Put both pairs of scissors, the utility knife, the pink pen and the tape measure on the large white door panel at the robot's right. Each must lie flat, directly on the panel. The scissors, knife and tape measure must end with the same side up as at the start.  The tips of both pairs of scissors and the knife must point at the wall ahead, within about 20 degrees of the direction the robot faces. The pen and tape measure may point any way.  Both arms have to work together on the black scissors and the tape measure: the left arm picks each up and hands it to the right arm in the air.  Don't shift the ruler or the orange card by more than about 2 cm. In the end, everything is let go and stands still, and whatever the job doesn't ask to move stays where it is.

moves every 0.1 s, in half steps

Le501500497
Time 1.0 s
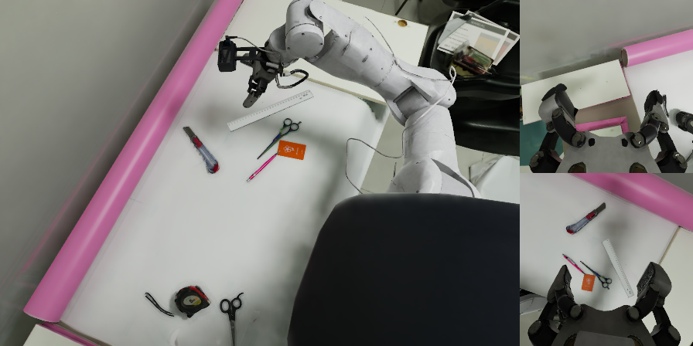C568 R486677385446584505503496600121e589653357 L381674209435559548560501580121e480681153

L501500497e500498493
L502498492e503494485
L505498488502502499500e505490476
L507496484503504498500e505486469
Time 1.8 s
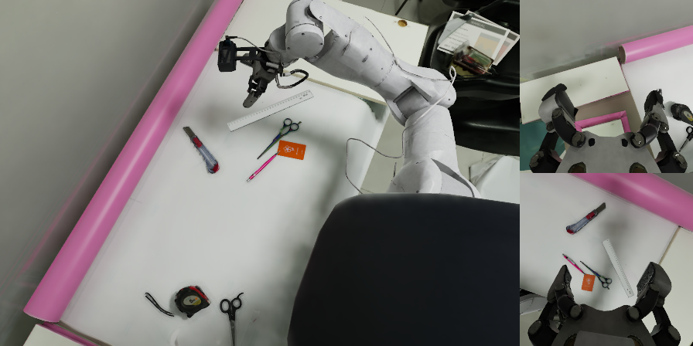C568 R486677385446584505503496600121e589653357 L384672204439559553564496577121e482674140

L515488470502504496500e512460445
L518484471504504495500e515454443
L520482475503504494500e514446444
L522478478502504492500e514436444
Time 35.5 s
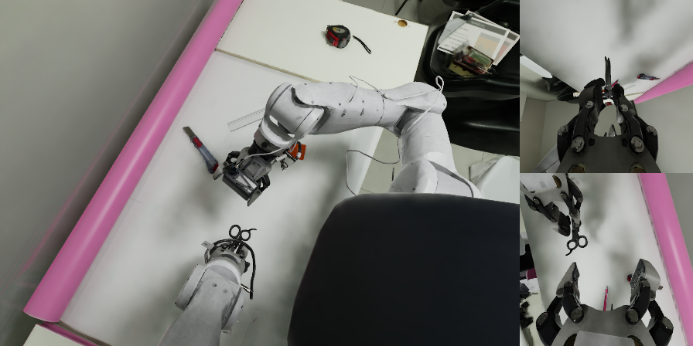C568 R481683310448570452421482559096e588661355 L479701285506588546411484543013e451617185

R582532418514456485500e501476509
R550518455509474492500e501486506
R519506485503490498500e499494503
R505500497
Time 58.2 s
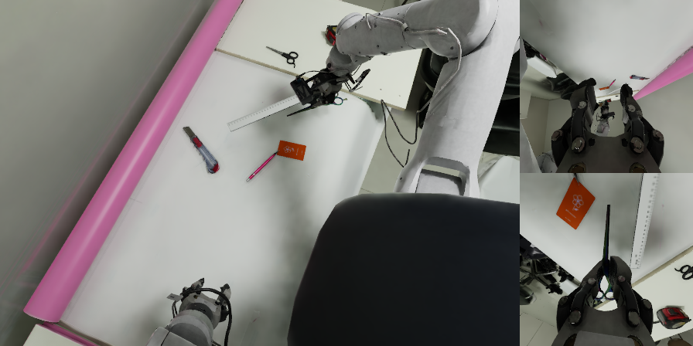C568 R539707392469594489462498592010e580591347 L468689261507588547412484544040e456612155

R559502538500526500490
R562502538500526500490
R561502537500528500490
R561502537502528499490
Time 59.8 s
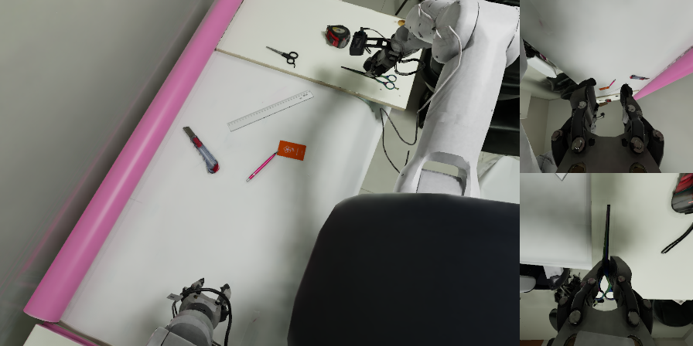C568 R586710423470594518537495593010e587602352 L468689261507588547412484544040e456612155

R540514516499514498490
R530520512499510498490
R528526516500512500490
R532530511499512498490e522532506
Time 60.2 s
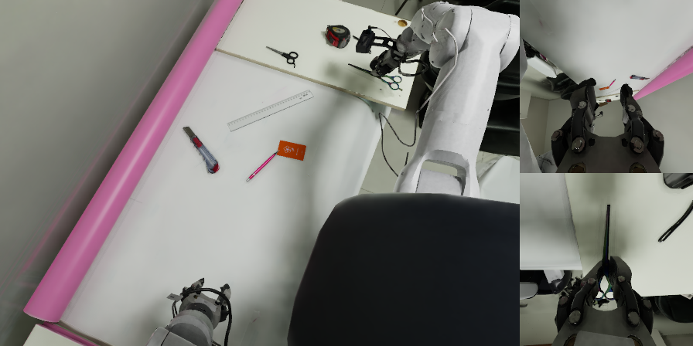C568 R592715427472594520545495589010e589607354 L468689261507588547412484544040e456612155

R520516507499508498490e519518501
R505514504
R502520503
R502524499
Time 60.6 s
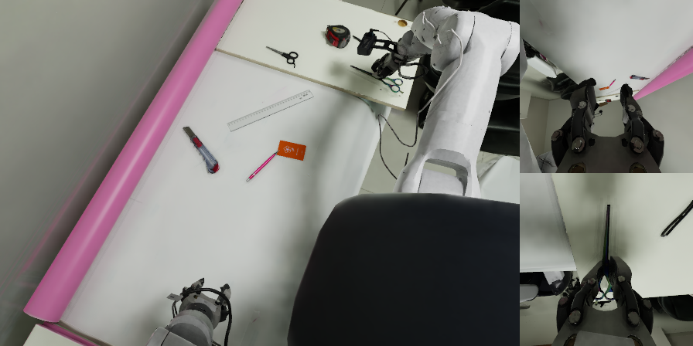C568 R594718427473594521548495588010e592610355 L468689261507588547412484544040e456612155

R502518499
R503514501
R503512501
R503512501
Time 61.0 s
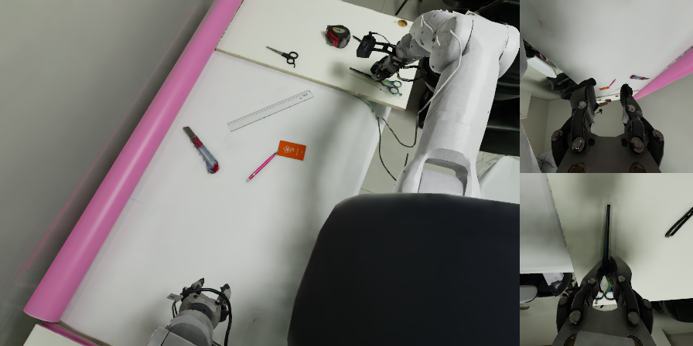C568 R594721428472594521548495588010e592612355 L468689261507588547412484544040e456612155

R502514499
R502512499
R502508499
Re510502497
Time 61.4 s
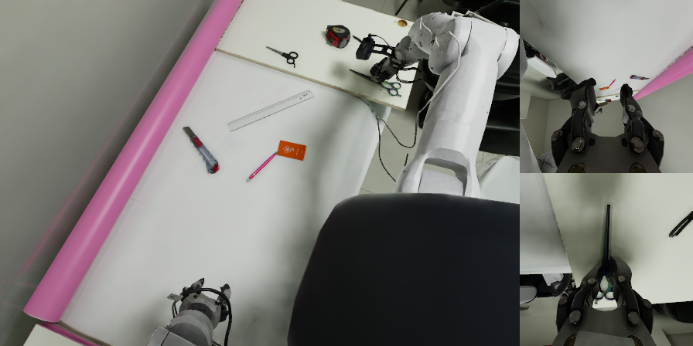C568 R595723428473594521548495588010e593614356 L468689261507588547412484544040e456612155

Re510502497
hold
hold
hold
hold
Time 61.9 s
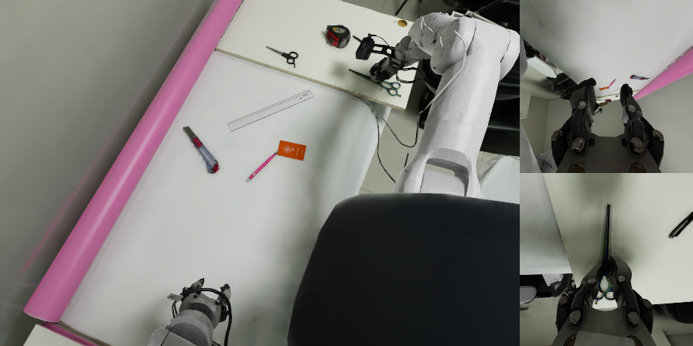C568 R594723428472594521548495588010e594614355 L468689261507588547412484544040e456612155

hold
hold
hold
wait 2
R498500501500502500536
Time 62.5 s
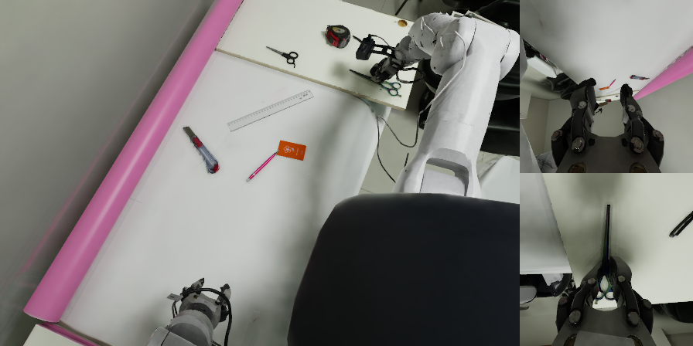C568 R595723428473594521548495588014e594614355 L468689261507588547412484544040e456612155

R500500500500502500536
R497498499501500502528
R497498499501500502509
hold
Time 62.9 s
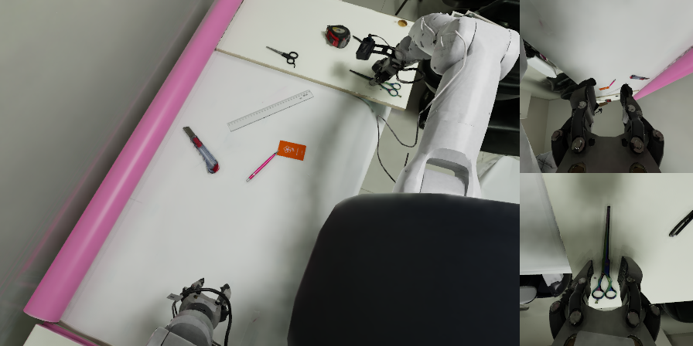C568 R595723428473594521548494588046e594613355 L468689261507588547412484544040e456612155

hold
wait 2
R502482499
R502462499
R511442496
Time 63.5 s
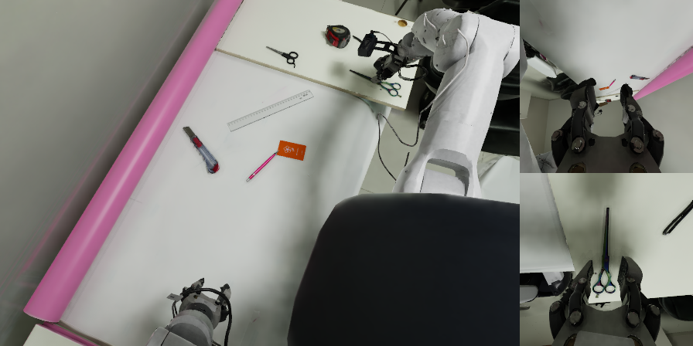C568 R595718427473594521548494587046e593610354 L468689261507588547412484544040e456612155

R521434488
R531432482
R535434480
R521462488e512476481
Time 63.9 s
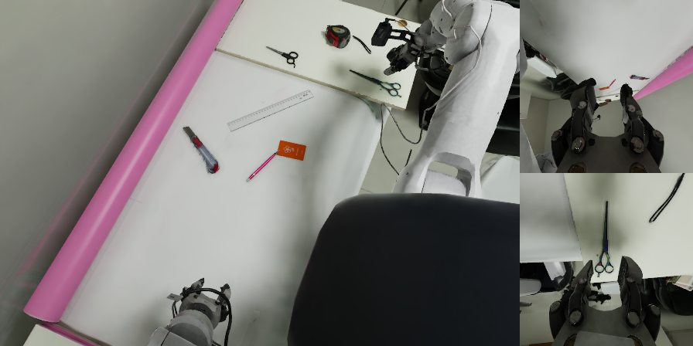C568 R601705424473594521548494587046e593601350 L468689261507588547412484544040e456612155

R507488496e513494490
R496500498
hold
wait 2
R495500503e498500501
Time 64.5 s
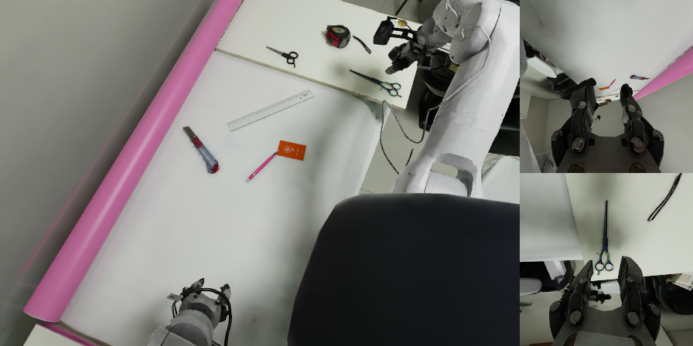C568 R601704424473594521548494587046e594600349 L468689261507588547412484544040e456612155

R483494514504500500500e494498501
R462486534511500503500e489496502
R441476546516500507500e483492503
R422470557520500507500e478490501
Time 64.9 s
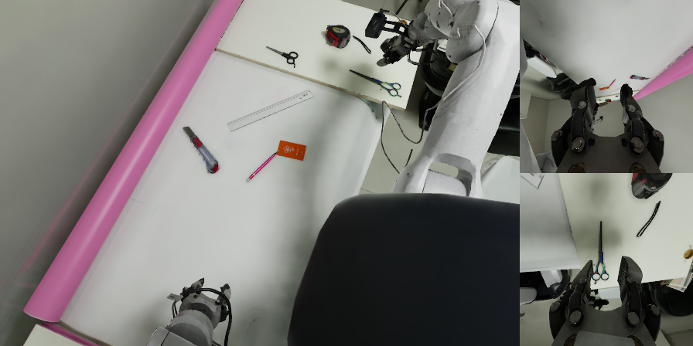C568 R592701432470591530549488586046e591599350 L468689261507588547412484544040e456612155

R404464565523500508500e471488503
R385458564525500511500e467488503
R368454563526500513500e462486501
R353450557524500514500e457486502
